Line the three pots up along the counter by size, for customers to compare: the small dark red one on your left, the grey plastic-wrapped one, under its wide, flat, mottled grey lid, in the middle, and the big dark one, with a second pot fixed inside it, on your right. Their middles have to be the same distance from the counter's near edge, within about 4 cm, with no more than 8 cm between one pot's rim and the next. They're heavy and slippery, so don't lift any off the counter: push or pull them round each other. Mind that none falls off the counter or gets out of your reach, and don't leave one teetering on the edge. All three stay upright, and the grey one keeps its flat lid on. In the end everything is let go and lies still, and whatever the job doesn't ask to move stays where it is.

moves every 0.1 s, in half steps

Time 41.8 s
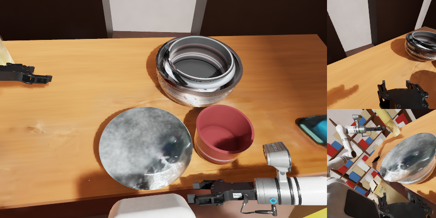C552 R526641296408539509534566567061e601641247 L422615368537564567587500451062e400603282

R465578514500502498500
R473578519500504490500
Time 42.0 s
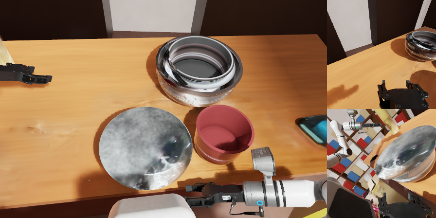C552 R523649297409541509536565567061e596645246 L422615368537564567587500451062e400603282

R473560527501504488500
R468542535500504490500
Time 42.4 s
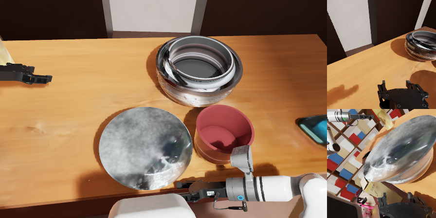C552 R519658302412547510541562567061e591647249 L422615368537564567587500451062e400603282

R468498537
R475496531502502500500
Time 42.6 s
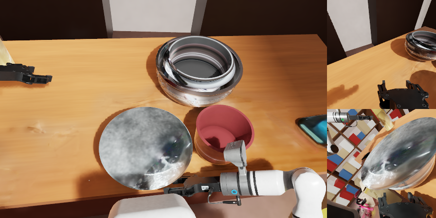C552 R515658306413547511542562567061e590648253 L422615368537564567587500451062e400603282

R471496529502506500500
R465496530502508500500
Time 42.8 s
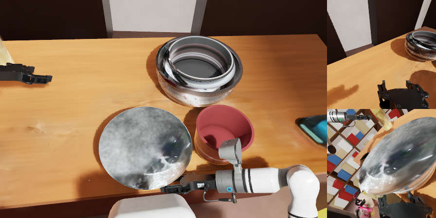C552 R512659308413548512543561566062e589648255 L422615368537564567587500451062e400603282

R452492546504514500500e489502516
R443490560506518502500e489502520
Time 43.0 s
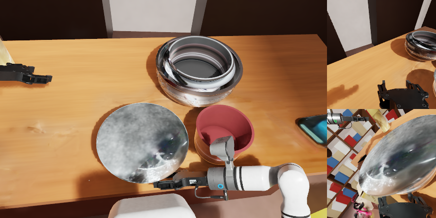C552 R509659311414549514546561564062e588649256 L422615368537564567587500451062e400603282

R445488564508518500500
R443486562508518500500
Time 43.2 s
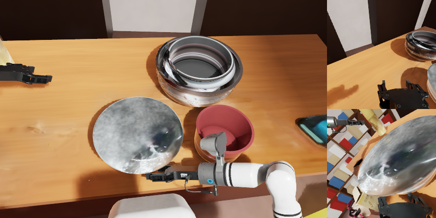C552 R503659318416550522552559562062e585649259 L422615368537564567587500451062e400603282

R441484561508516502500
R439482561508516504500e485498533
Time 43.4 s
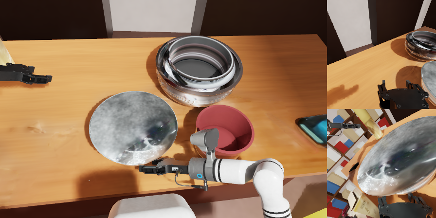C552 R499659322418550526555558560062e582650261 L422615368537564567587500451062e400603282

R441482563506516502500e492494540
R449484566508516500500
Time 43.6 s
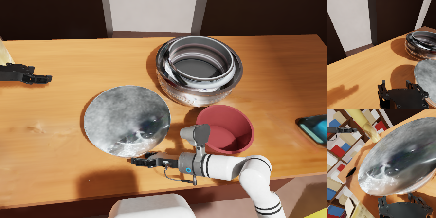C552 R492659329420550532559558557062e580650266 L422615368537564567587500451062e400603282

R449484568508518500500
R445484566508518502500e472492543
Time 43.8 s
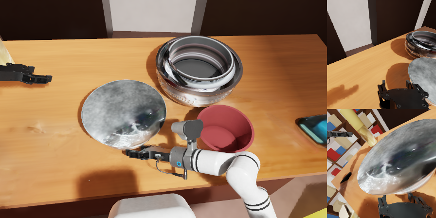C552 R487659335422551538563557553062e576649269 L422615368537564567587500451062e400603282

R447484566508516502500e482486547
R453482568508514500500
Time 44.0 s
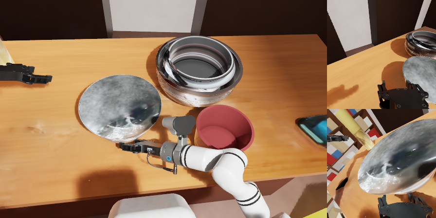C552 R483659341425551543566556550062e574648274 L422615368537564567587500451062e400603282

R455482570508516498500
R451482566508516500500
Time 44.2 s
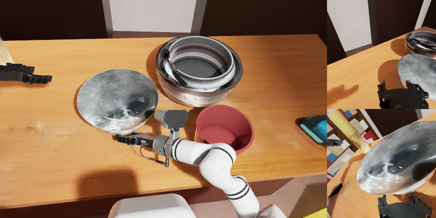C552 R479659348429552548570554547062e569647278 L422615368537564567587500451062e400603282

R453482566506514502500e472476549
R453480568506514502500e479468557
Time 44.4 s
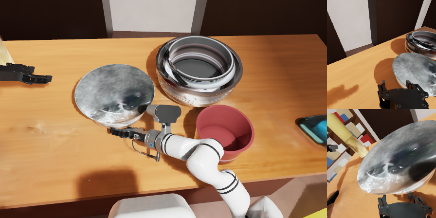C552 R474659354431551551572554543062e565645282 L422615368537564567587500451062e400603282

R461480574510514496500
R463480576510514498500
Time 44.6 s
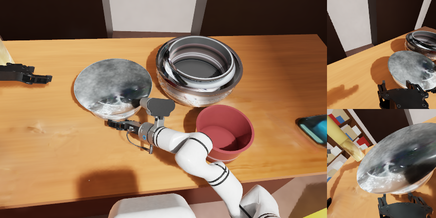C552 R473659360434552555575552541062e563643286 L422615368537564567587500451062e400603282

R461480570508512500500e466462547
R461482568506510500500e474456551
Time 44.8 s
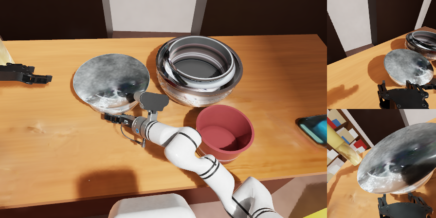C552 R469659366437552558577552537062e559640289 L422615368537564567587500451062e400603282

R473480561508508498500
R482478551508506498500
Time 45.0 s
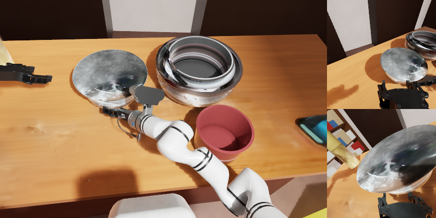C552 R467658373441552561580550535062e557636294 L422615368537564567587500451062e400603282

R492480504e507484518
R499480466e528498505
